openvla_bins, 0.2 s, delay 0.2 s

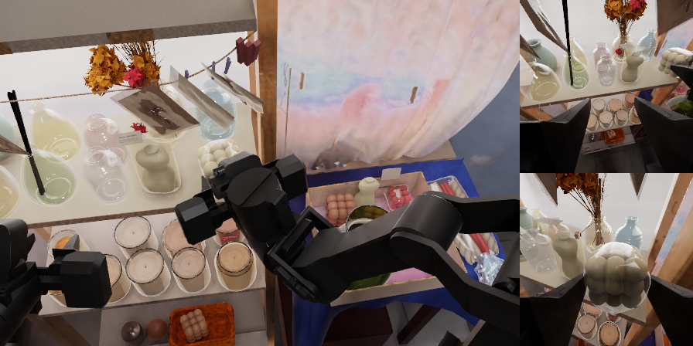R -52 2 679, -43 -49 76, 89 -39 25, 59. L -255 85 554, 4 -42 91, 100 2 -4, 52. Camera 649, -2 -57 -82

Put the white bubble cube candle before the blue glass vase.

126 129 138 137 126 131 90 128 128 128 128 128 128 154
